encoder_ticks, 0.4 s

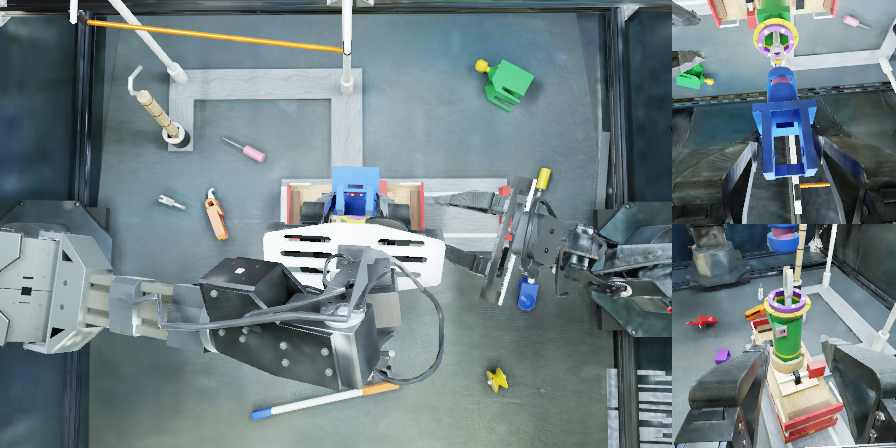R joints 1 -21 64 33 -35 -26, 58 -100 196, 28 94 -22, 96 -28 3, 38. L joints -5 30 -55 32 113 99, 66 -5 319, 49 -2 -87, 3 100 0, 36. Camera -3 4 857, 8 2 -100, 1 -100 -2
2057,1806,2775,2427,1654,1750,38,1989,2391,1421,2407,3334,3174,36

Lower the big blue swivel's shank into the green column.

2057,1806,2775,2427,1654,1750,38,1992,2389,1459,2400,3310,3160,0
